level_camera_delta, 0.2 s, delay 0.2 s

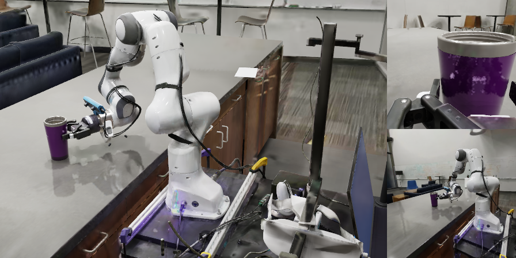R -522 682 1540, -79 4 -61, -61 3 79, 87. Camera 865, 0 39 92, 100 0 0

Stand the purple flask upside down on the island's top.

R484512485504500499500
